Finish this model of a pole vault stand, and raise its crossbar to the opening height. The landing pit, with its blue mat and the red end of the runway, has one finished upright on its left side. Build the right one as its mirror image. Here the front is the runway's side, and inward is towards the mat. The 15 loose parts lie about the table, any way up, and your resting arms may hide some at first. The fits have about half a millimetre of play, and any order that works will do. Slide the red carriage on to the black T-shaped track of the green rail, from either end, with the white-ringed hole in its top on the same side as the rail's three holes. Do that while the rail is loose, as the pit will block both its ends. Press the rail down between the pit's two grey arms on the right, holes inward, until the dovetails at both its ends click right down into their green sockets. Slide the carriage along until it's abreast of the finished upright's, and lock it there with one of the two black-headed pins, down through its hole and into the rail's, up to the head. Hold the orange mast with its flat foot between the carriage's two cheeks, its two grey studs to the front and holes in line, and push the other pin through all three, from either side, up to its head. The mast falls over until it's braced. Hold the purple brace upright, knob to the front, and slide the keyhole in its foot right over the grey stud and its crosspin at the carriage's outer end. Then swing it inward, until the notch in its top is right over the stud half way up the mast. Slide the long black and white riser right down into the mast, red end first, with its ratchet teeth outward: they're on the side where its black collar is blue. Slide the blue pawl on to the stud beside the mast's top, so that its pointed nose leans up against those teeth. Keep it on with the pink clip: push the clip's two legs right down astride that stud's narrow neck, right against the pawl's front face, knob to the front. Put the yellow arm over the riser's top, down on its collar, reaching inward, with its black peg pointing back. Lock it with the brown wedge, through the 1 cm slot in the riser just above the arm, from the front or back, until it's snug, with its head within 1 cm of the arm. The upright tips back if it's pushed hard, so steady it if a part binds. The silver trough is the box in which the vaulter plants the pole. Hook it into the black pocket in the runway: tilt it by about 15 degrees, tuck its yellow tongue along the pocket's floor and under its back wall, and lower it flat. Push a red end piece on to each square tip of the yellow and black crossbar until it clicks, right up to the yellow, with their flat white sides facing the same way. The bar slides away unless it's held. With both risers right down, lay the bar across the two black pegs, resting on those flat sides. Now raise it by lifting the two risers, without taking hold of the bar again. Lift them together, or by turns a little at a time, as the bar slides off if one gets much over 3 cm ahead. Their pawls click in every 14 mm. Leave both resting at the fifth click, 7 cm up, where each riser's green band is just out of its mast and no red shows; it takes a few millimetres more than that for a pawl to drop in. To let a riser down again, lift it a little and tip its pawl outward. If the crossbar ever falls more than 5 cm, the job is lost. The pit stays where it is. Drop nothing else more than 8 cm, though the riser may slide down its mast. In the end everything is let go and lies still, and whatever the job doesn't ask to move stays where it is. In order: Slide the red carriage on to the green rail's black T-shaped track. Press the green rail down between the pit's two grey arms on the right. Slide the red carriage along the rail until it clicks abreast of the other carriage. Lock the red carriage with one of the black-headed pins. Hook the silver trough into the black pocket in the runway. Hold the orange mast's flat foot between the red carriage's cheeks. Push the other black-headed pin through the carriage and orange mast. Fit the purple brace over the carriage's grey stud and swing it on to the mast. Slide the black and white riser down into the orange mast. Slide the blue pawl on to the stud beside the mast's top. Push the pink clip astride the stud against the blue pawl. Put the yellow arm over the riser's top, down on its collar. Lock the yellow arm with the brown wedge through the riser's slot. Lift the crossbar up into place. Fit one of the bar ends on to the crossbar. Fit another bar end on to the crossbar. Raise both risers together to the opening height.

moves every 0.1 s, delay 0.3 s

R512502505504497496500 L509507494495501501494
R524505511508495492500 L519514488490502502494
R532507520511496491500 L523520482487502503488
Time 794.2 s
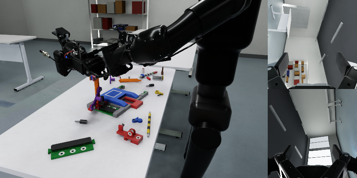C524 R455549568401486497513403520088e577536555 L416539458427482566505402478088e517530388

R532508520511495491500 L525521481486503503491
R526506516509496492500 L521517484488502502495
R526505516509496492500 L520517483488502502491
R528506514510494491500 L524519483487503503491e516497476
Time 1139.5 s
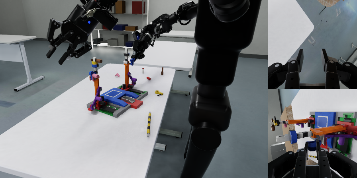C524 R498575516454553429473415454020e581512568 L440542390436575483439437452037e530455389

R499500501
hold
hold
hold
hold
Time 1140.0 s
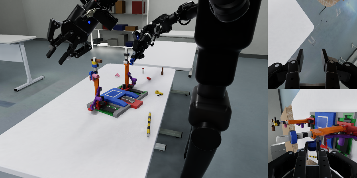C524 R497575517454553429473415454020e581512568 L440542390436575483439437452037e530455389

hold
R499500501
R498500501
R498500501
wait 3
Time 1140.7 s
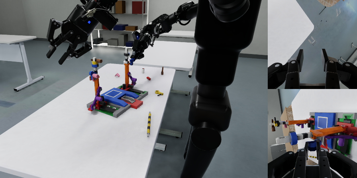C524 R497575517454553429473415454020e581513568 L440542390436575483439437452037e530455389

R498500501
R496500502
R495500503
R495500503
R496500502
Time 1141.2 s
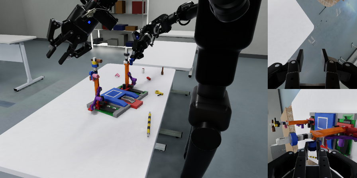C524 R496575517454553429473415454020e580513567 L440542390436575483439437452037e530455389

R496500502
R495500503
R495500503
R497500501e496495498
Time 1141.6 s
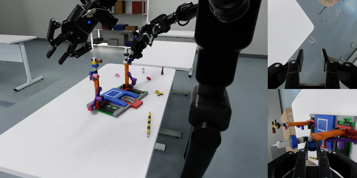C524 R494575518454553429473415454020e578513566 L440542390436575483439437452037e530455389

Re497494499
hold
hold
hold
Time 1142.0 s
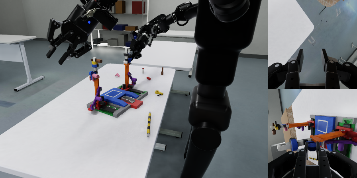C524 R493575519454553429473415454020e577513565 L440542390436575483439437452037e530455389

hold
R499500501
hold
hold
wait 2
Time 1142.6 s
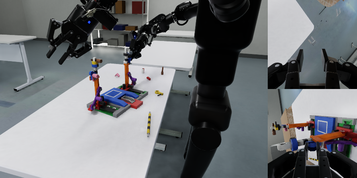C524 R493575519454553429473415454020e577512565 L440542390436575483439437452037e530455389

R499500501
hold
hold
hold
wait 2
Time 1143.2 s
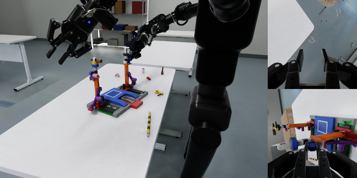C524 R493575519454553429473415454020e576512565 L440542390436575483439437452037e530455389

R499500501
R498500501
hold
hold
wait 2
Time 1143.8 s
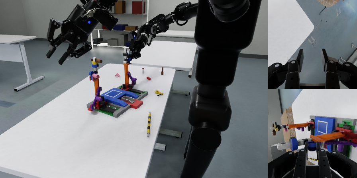C524 R492575520454553429473415454020e576512565 L440542390436575483439437452037e530455389

R501500500
R502500499
R501500499505500497490
R500499499509501494490
R500499498511500494490
R500499498511499494490
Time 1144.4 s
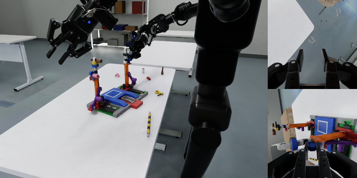C524 R492575519455555430471417453020e576511565 L440542390436575483439437452037e530455389

R499499498511499494490
R499499496511499494490
R500499496506499496490
R500499497
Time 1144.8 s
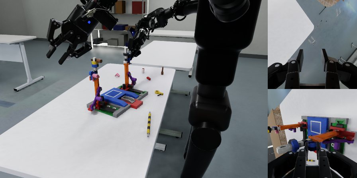C524 R492575519460570440464428440020e573505564 L440542390436575483439437452037e530455389

hold
hold
R500500500500500500514
R500500500500500500507
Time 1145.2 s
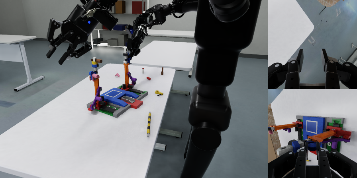C524 R492574518463574444462433436020e571502562 L440542390436575483439437452037e530455389

R501500500500500500505
hold
hold
hold
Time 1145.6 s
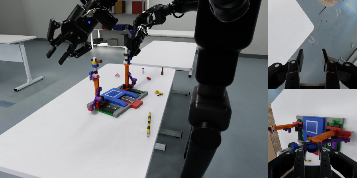C524 R492574518463574444462433436028e572502562 L440542390436575483439437452037e530455389

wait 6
R504491507
R509482514
R506484520497506500500
R503491520494511499500
R502502518492513498500
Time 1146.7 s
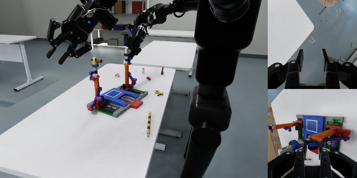C524 R494571520464574443462433436028e574501564 L440542390436575483439437452037e530455389

R499509515491515498500
R499513513491516498500
R499513512490515498500
R498513511490515497500
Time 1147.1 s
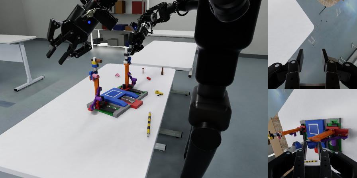C524 R493570527454568443451427453028e579500567 L440542390436575483439437452037e530455389

R497513511490515497500
R498512510490515498505
R498513511490515498505
R498513511490515498505
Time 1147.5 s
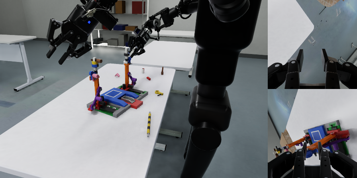C524 R492574532443562445440424476028e583505570 L440542390436575483439437452037e530455389

R498513511490515498500
R498513510490515498500
R498513510490515498500
R498513510490515498500
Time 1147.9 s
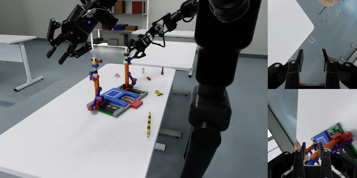C524 R490579536433555451436423502033e586509571 L440542390436575483439437452037e530455389

R498513510490515498500
R497513508490515498500
R497513507490515497500
R498513507490514498500
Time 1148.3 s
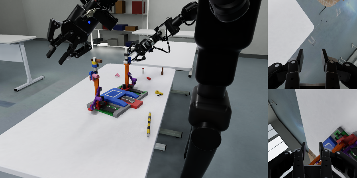C524 R489583542423551461438427528033e588514571 L440542390436575483439437452037e530455389

R497513507490514498500
R498514508490515498500
R497513508490515498500
R497514507489514498500
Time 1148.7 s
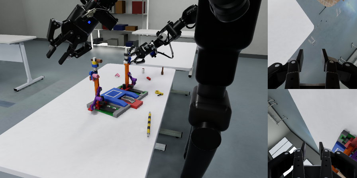C524 R487588546417548472444434551033e589518570 L440542390436575483439437452037e530455389

R496513507490514498500
R497514509490515498500
R497512508490515498500
R497514508490515498500
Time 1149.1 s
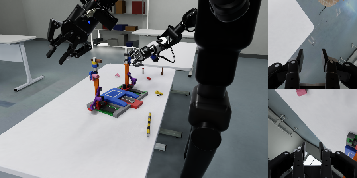C524 R485593551413547484457445571033e590524569 L440542390436575483439437452037e530455389

R496513507490515499500
R497514508490515498500
R497513508490515498500
R497513508490515498500
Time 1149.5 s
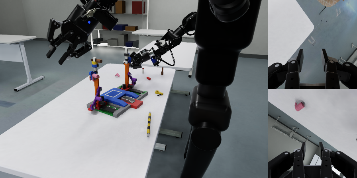C524 R484597555412547498474457586033e589529567 L440542390436575483439437452037e530455389

R497513507489514498500
R496513508490515499500
R496513509490515499500
R496514506489514498500
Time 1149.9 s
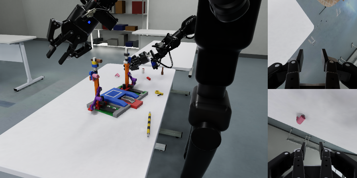C524 R482602560414551510494471596033e588534563 L440542390436575483439437452037e530455389

R496513508490515498500
R498507502495509499500
R498507501495507499500
R498508505493509499500
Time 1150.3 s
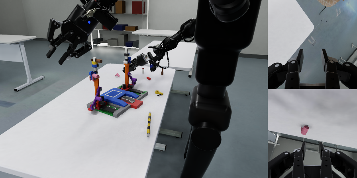C524 R481607565419555522516485598033e585538560 L440542390436575483439437452037e530455389

R497507505494509499500
R498505501496505500500
R497504501497504500500e498507493
R498505503496506500500
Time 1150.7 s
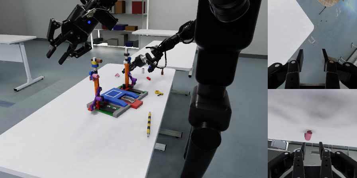C524 R480610567423558527527492596033e583540556 L440542390436575483439437452037e530455389

R499507502495507499500
R499507502495507499500
R497503501497505500500
R498501499
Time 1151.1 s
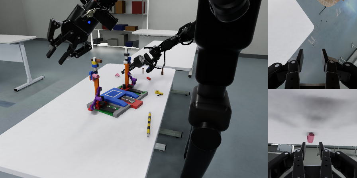C524 R480612569426560530535496594033e582542554 L440542390436575483439437452037e530455389

R498499499
R499499499
hold
hold
